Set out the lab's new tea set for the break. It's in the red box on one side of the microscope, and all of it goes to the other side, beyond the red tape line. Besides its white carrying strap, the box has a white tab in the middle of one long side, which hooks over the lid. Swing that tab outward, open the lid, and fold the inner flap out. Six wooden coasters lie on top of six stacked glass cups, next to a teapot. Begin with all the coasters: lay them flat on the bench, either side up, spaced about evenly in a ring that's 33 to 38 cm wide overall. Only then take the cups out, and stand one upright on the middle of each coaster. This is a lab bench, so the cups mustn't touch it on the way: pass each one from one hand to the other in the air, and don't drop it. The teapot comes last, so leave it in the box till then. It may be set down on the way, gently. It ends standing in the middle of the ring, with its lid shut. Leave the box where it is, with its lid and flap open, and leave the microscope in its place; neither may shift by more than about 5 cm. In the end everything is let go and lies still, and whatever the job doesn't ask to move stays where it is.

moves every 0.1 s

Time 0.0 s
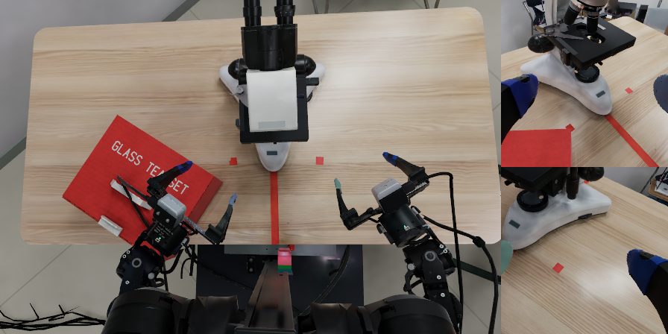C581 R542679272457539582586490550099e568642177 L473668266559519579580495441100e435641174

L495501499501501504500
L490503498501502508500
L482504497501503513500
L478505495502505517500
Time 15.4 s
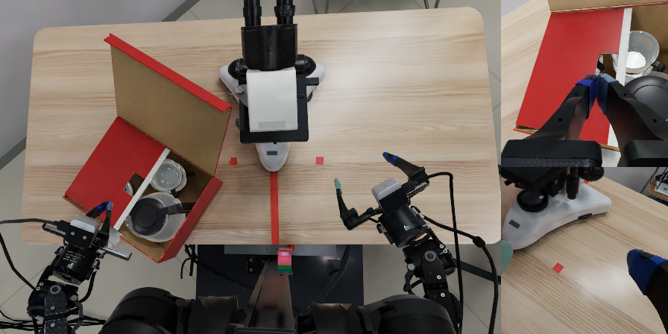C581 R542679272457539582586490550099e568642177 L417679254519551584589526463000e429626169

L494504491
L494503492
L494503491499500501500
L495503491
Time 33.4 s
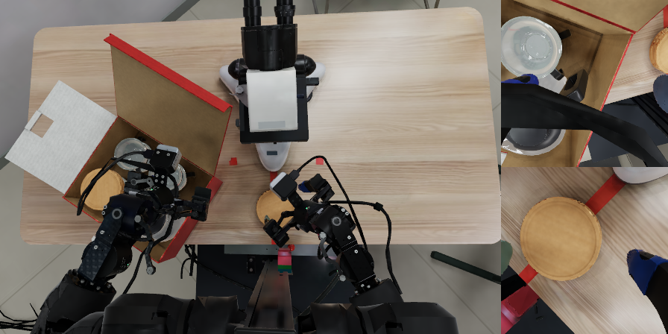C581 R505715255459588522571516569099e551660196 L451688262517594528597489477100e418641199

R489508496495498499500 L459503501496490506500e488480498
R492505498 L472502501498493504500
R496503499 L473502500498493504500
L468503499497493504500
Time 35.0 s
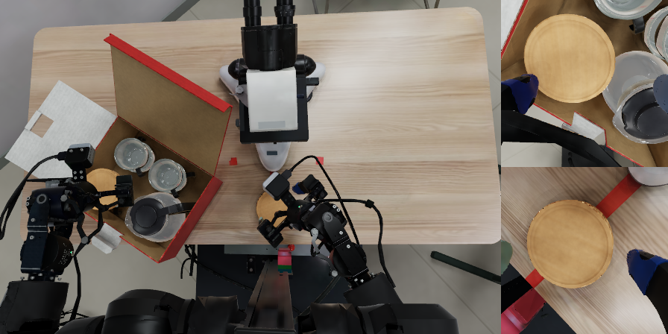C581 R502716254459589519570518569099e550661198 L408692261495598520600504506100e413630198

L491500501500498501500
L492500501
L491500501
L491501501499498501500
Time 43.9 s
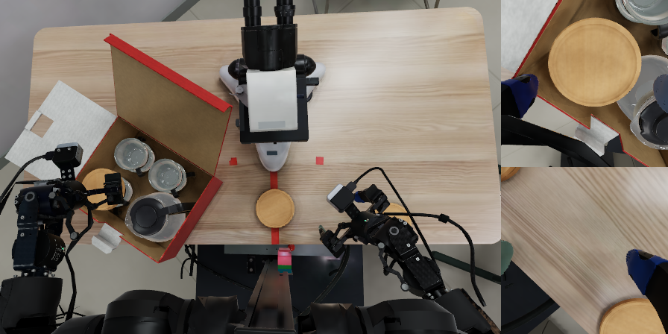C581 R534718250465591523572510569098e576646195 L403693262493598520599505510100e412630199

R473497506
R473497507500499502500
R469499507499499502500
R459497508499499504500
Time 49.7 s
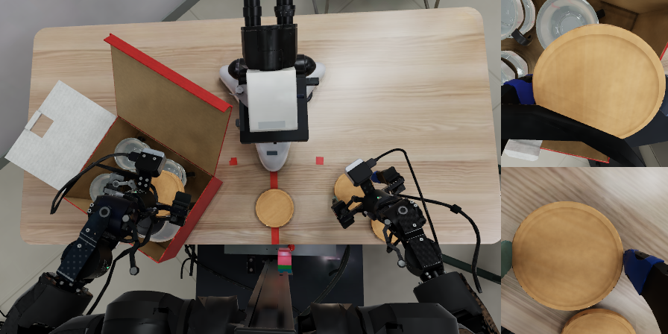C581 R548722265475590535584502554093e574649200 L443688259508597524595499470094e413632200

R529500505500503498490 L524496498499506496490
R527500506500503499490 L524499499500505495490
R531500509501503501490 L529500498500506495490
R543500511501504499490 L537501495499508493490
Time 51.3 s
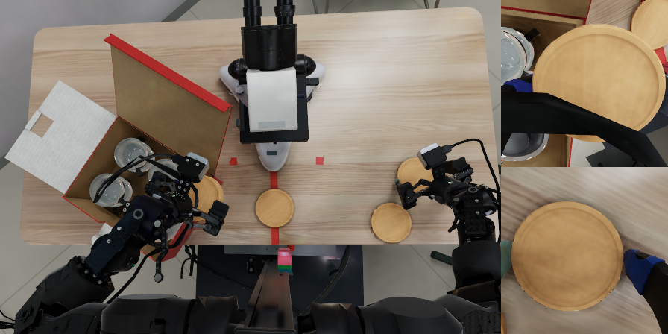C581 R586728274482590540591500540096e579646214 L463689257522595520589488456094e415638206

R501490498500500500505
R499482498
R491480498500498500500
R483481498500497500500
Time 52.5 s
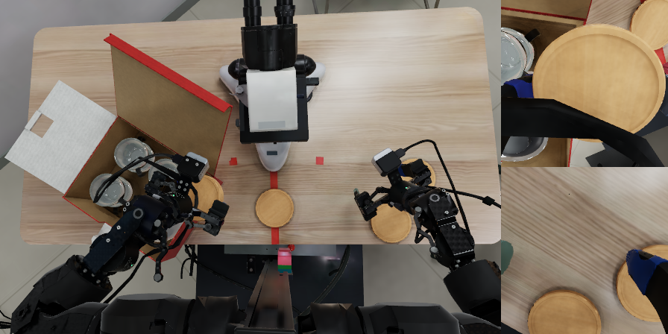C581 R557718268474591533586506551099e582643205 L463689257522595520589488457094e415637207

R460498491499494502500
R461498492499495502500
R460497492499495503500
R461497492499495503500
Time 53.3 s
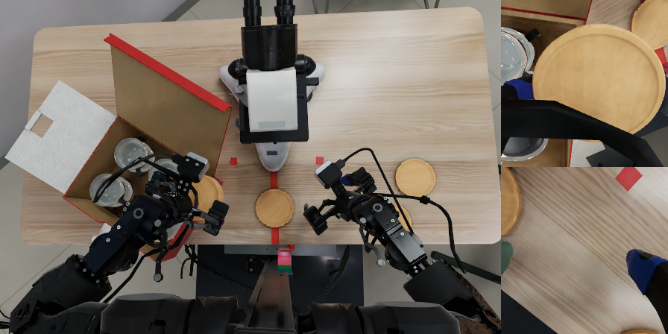C581 R527718261466591525578513561099e573651206 L463689257522595520589489457094e414637207

R462497495500495502500
R461497494500495502500
R464497493499495503500
R470497495500496503500
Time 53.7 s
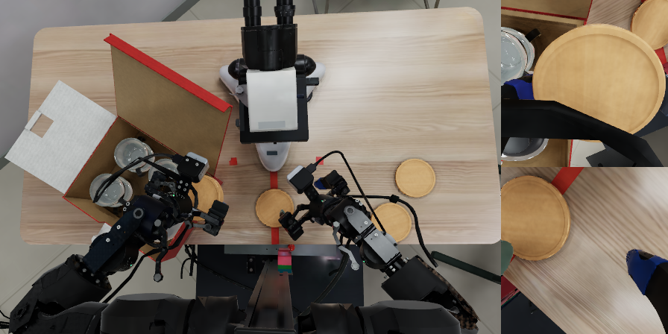C581 R513717258462590521574516565099e567655207 L463689257522595520589489457094e414636207

R477497498500497501500
R481498497
R485498499500498501500e489506499
R491499498
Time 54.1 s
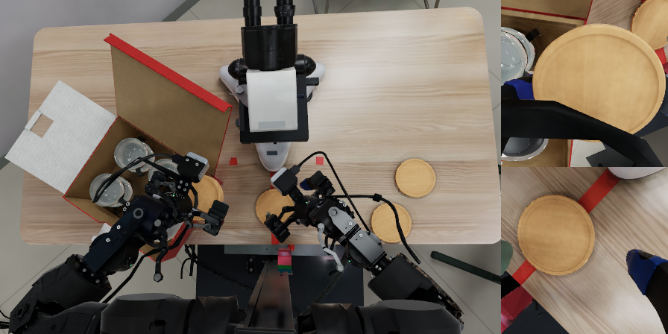C581 R505716257460589520571517568099e563658208 L463689257522595520589489457094e414636207

R492500498
R495501499500499500500
R493500498
R494500498
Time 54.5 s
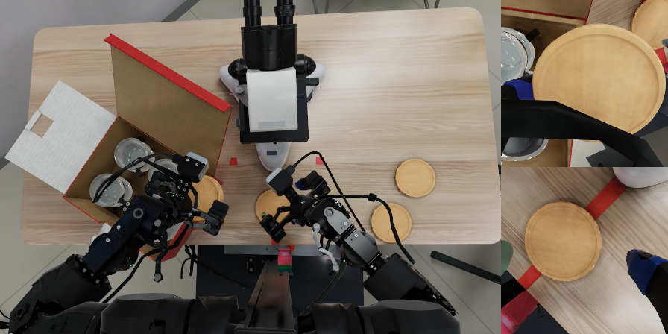C581 R503716257459589520571517568099e561659208 L463689257522595520589489457094e414636207

R492500497
R493501498500499500500
R496501498
hold
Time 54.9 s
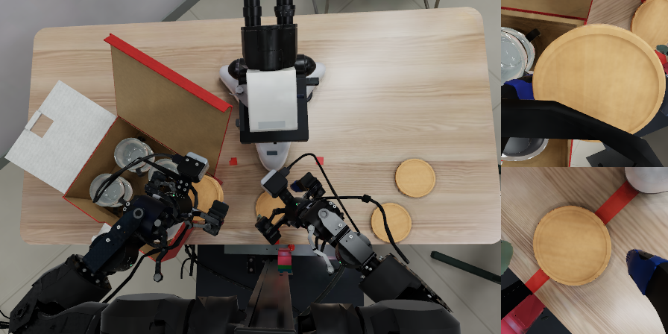C581 R501717256459589519570518569099e560659208 L463689257522595520589489457094e414636207

hold
hold
R499510500
R498520499
R498524497
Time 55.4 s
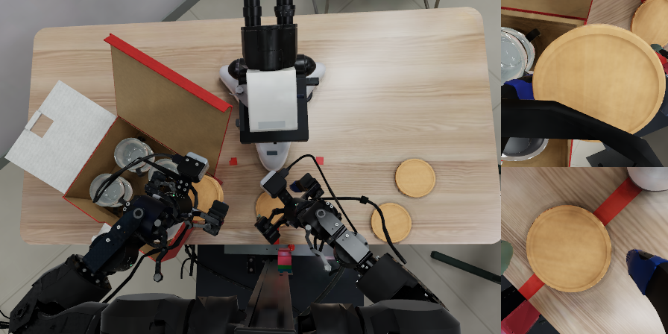C581 R500721256459589520571517569099e558660208 L463689257522595520589489457094e414636207

R498522497
R495514494501499499500
R492507490502499497500
R493506492507500493500
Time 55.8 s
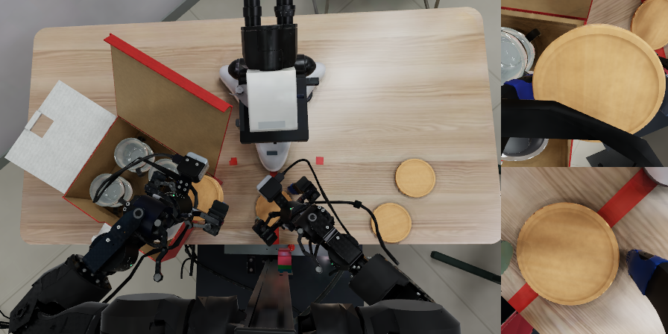C581 R499726255463590523571511570099e556661208 L463689257522595520589489457094e414636207

R496509494511500489500
R496506495506500494484
R496503496501500499484
R499501500500500500491
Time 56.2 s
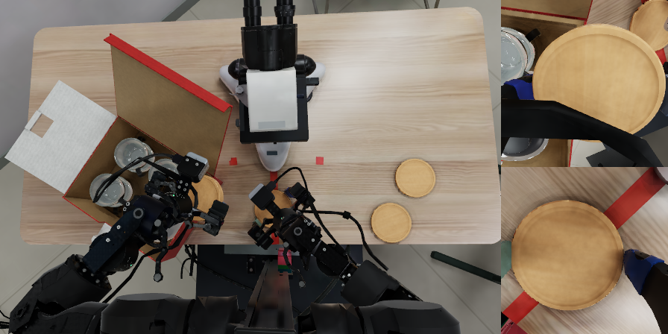C581 R498728254470590530571500570093e553661206 L463689257522595520589489457094e414637207

R499500499500500500491
R505494502500503500491 L510500498500501500490
R511488505500505500490 L519501496500503501490
R521486512500508501490 L531504494500506501490
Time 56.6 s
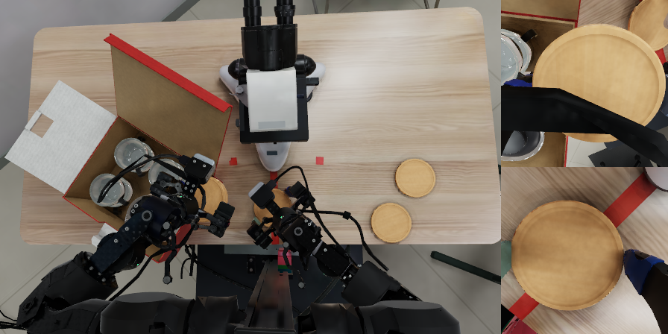C581 R499725255470590531574501568093e554661206 L466689256520596520589491455094e416640209

R532490517500511500490 L535506493500508501490
R529494515500509499490 L529505494500507500490
R527497514500509500490 L524510497501505500490
R530498517500510501490 L523518498502503502490
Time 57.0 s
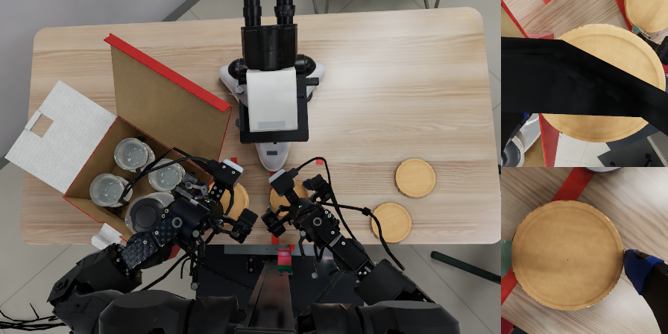C581 R509723261475590534582501557093e559659206 L477693255519596520585494447094e423648213

R536499520501510500490 L525522496501503502490
R536499521501510500490 L525525496501502502490
R535500521500510499490 L524527498501500503490
R536501521500510499490 L524528497501499503490
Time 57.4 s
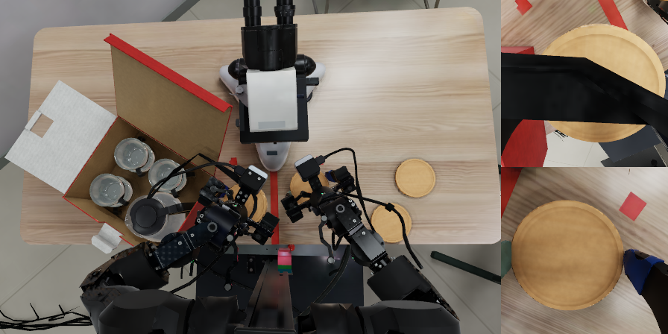C581 R522723268479591537589502546093e562658207 L486703254515596522584499446094e432655215

R535499522501510500490 L523529497501499503490
R537499522501511499490 L522530496500499503490
R536499523501510499490 L522530495499498504490e533516490
R535499523501510500490 L519528496499498504490e532514487
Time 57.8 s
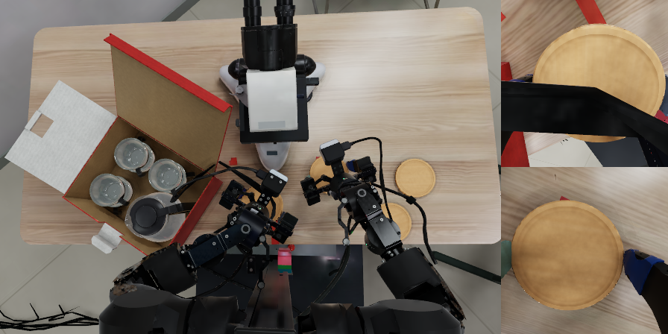C581 R534724276484591539594502533093e564657210 L494714254510597524585504448094e442661214

R536498524500511500490e500500509 L517527493498499502490
R536498524500511499490e499500510 L513526496498499502490
R535498524501511499490 L510520497
R532498522501510500490 L508515497499500501490e518504490
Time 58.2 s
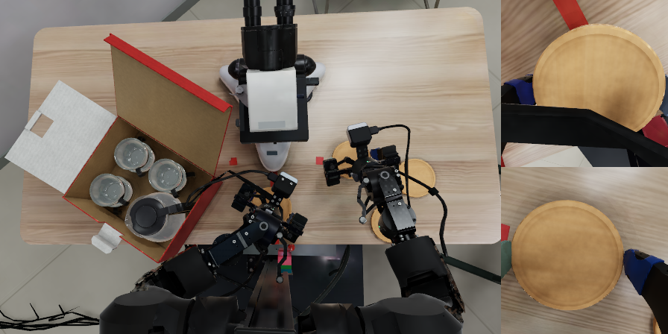C581 R548724285492591541598500519093e564657214 L498722254507597523586506449094e450663212

R533498522501510500490 L506513497e516504489
R533499523501511500490 L506512495498500501490
R534500523500511501490 L504511498
R534500523500511501490 L505509499
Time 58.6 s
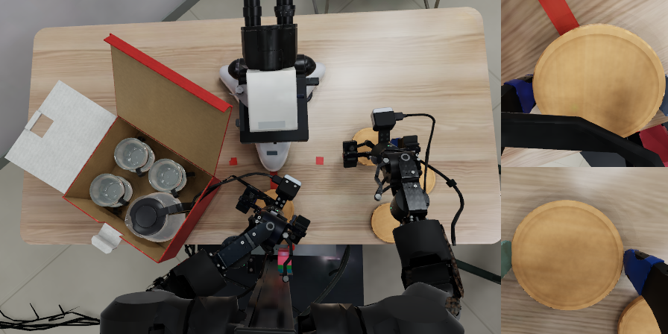C581 R561724293498591541600500505093e564656221 L500727252506597521586506449094e454664210

R533504523501512500490 L504504499500501500514
R531508522501512500490 L503500499500501500507
R517507512500507501490 L504499500500500499506
R510507507500505500490 L503488500e503500494
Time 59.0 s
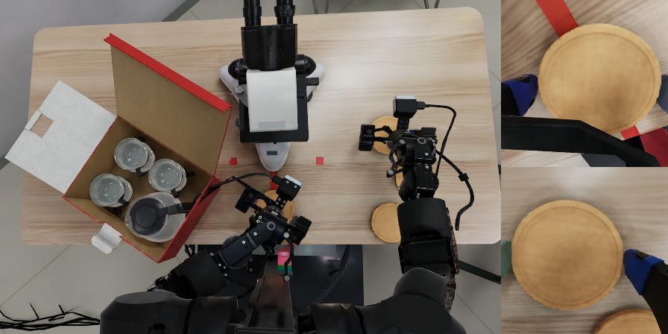C581 R570726300503591542600500492093e562654230 L500727252505597522586507449100e454664210

R507510506501505500490 L503478499e502500494
R504506504500503501514 L502468500501500497500
R502500501500501501507 L497464502502499495500
R500500499500500500505 L494475503502499497500
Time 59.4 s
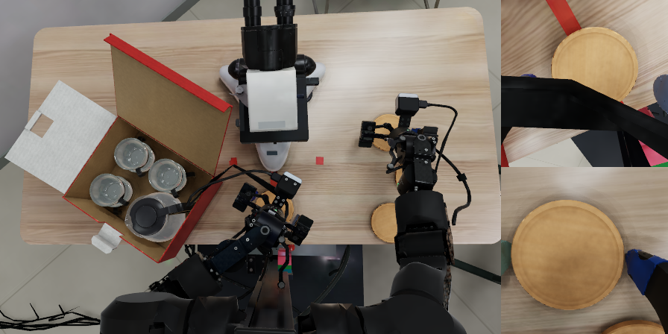C581 R572728302504591542599500489098e561653233 L500715253510597524586504450100e452664208

R500494499 L488478504503498496460
R500487499 L483475505504497494460e484495484
R499484500 L477471508505497493460e481493483
R504489500501500500500 L487481503502498495460
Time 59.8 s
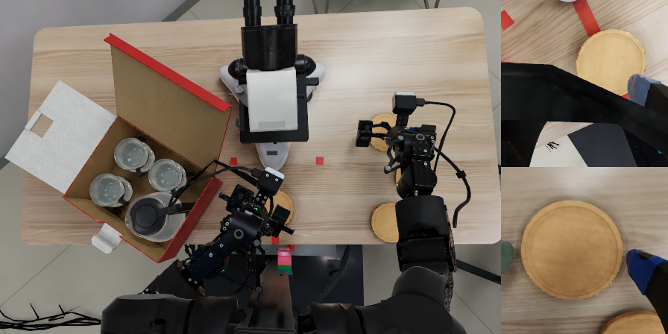C581 R569724302503591542600501491098e562654230 L493706256516594530589500454047e445662204

R497491495501497501500 L484482505502498496471
R490491489500495501500 L481478505502498494486
R487490488500494501500 L473474510504497494500
R492492493501497501500 L483483506503498496500
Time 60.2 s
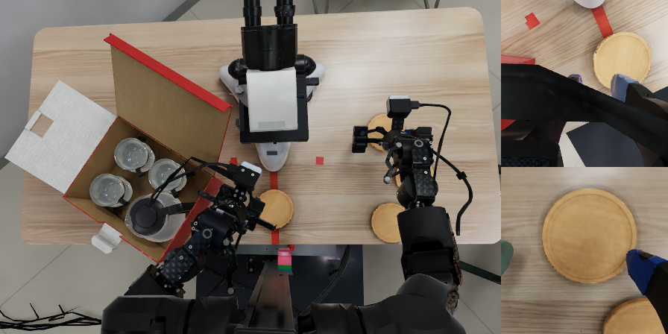C581 R565721298499591542600502497098e564655225 L485697259522592533590494457026e438658202

R488493488501495501500 L482485506503497498500
R479494481500491502500 L480483506501497497500
R472495477500489503500 L472479510503497497500
R482496485500493502500 L481486507502498498500e482488500
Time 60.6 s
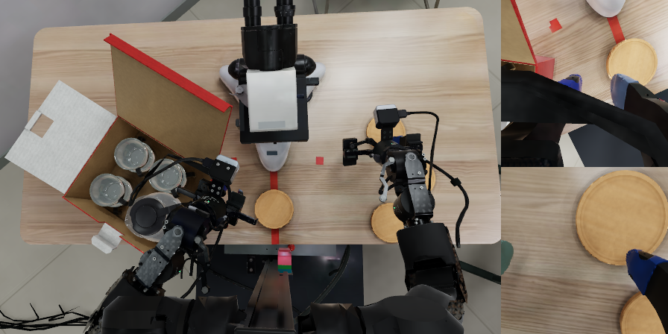C581 R557719292492591542600505508098e565656218 L477691261525590537591491460026e432655200

R482497484500492501500 L480493506501497500500e484488501
R477497480500490501500 L477495507500497500500
R471499474499488502500 L470494511501496501500
R480499482499492502500 L480498506500497501500
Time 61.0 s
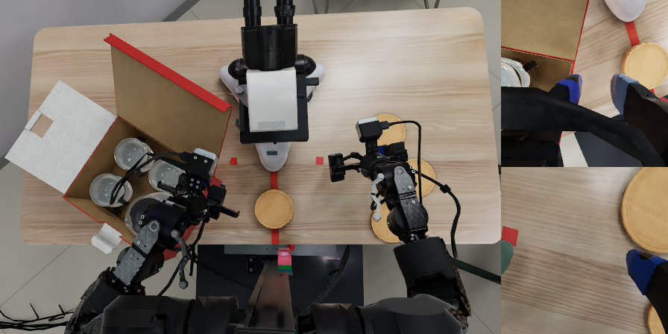C581 R547719284485590540598508520098e566656213 L469688264524589539593491464026e426650200

R481498483500492501500 L476502506499496502500
R476498480500490501500 L470505508498495502500
R470499475499488502500 L461506512499494504500
R480499483500492501500 L474505507499496503500e491491500
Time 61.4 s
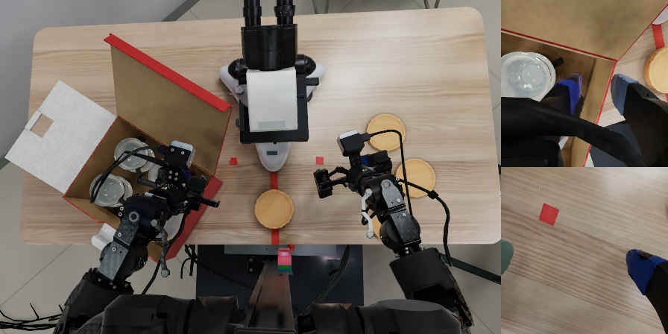C581 R538718277478590537594510531098e566656208 L458689268519590540595493470026e424647199

R480498484500492501500 L474506506499495503500
R474498481500490502500 L470508508499494503500
R468498477499488503500 L462509510499493504500
R478499483499491502500 L474507506499495503500
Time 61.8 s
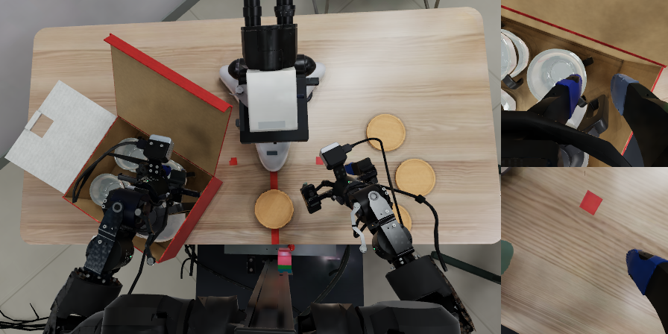C581 R529718270472590533590511543098e566656206 L447691271513591541597497477026e421645200

R478499484499491501500e493503493 L474507506499494502500
R472499482499490501500e491504493 L470508508500493502500
R464498479499489504500 L462509511501492503500
R476498486500492502500 L474507506500495502500
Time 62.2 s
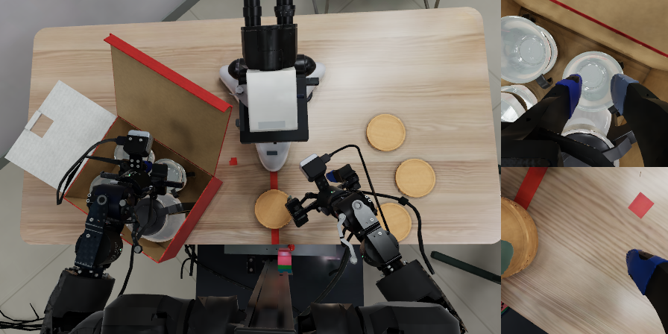C581 R519717264467590529583513554098e563657204 L436694274507591542599499486026e421644200

R476498486499492502500 L474507506500494501500
R470498484499490502500 L470507510501493501500
R464497482499488503500 L462509511502491502500
R476497488499492502500 L475506507501494501500
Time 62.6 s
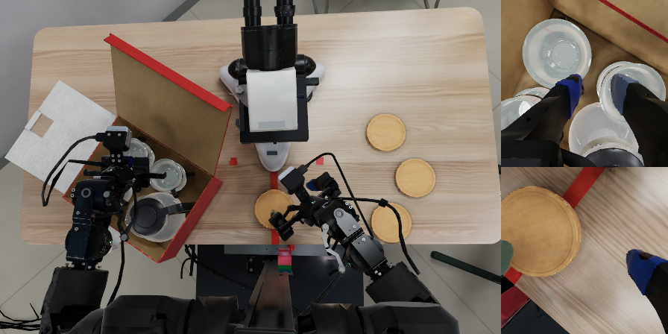C581 R508718257462590522575517564098e561658204 L424696278501590544600501495026e420644201

R485497494500495501500 L477506505500494500500
R489498497501496501500 L477506507501494500500
R488498496500496502500 L475506507501493500500
R491498497500497501500 L480505505501495500500
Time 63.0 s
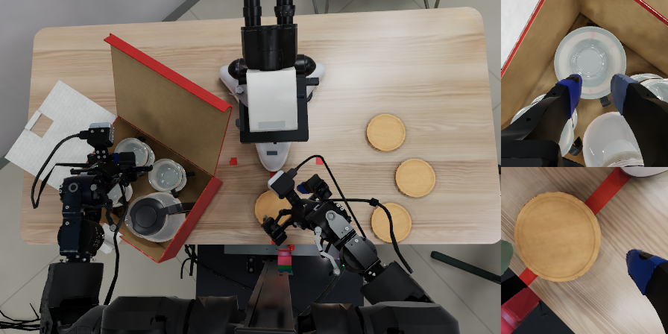C581 R504717255460589519572518567098e559659204 L416698281498589546600501503026e420645203

R492498498500497500500 L484505504501496500500
R494499498 L491504502
R497499500 L493504501
L493504501500499499500
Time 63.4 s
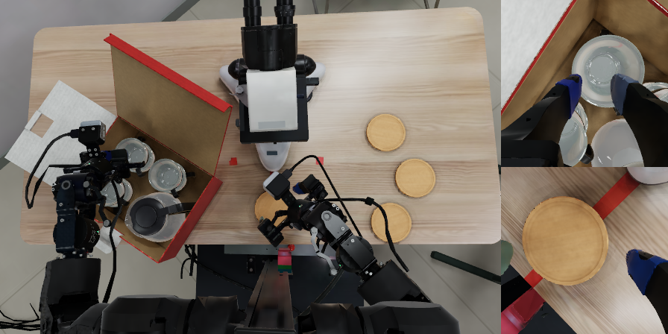C581 R502717254459589518570518569098e558659205 L411699282496588547600501506026e420645205

L492504501500498499500
L493503501500498500500
L493503501500498500500
L493504501
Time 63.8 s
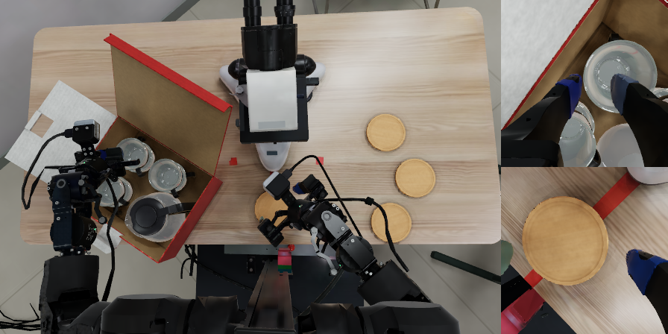C581 R502717254459589518570518569098e558659205 L408699283495588548600501509026e420645206

L495503500
L498502499
L500502499
L500502499
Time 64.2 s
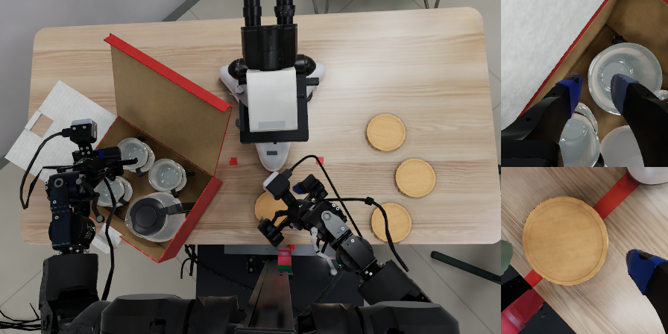C581 R502717254459589518570518569098e558659205 L407699284495588548600501509026e420645206

L501503499
L501502499
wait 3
R496505500
R492510500
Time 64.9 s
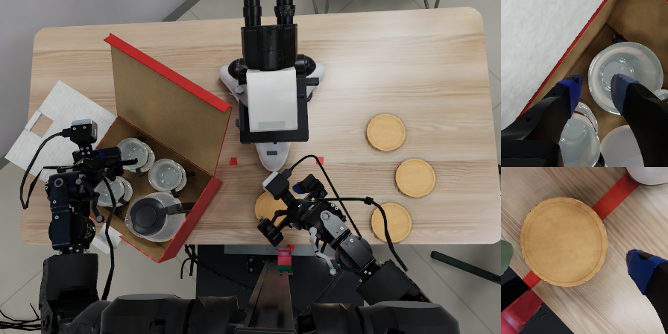C581 R501718255460590519570517569098e558660205 L407699283495588548600501509026e420645206

R491513499
R494514499
R495511494501500499500
R492507489503500498500
